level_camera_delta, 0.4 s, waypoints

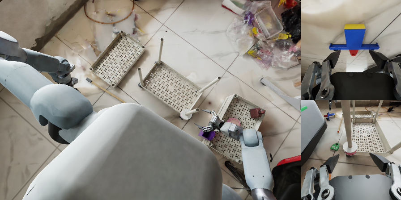R 286 1029 66, -69 60 40, 50 0 87, 94. L -501 1094 185, -13 89 -43, 96 0 -29, 86. Camera 1181, 0 99 16, 100 0 0

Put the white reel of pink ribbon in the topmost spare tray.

R470509501500494501501 L500500500
